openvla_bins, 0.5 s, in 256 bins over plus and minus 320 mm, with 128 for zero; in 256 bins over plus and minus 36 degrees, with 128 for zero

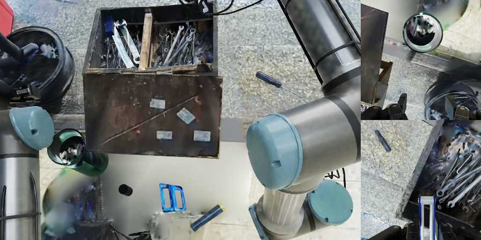R 59 -358 883, 6 19 98, -92 40 -2, 25. L -411 -51 785, 4 3 100, -97 24 3, 61. Camera 1064, -13 -36 -93

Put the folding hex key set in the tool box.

71 134 136 130 122 120 1 128 128 128 128 128 128 181
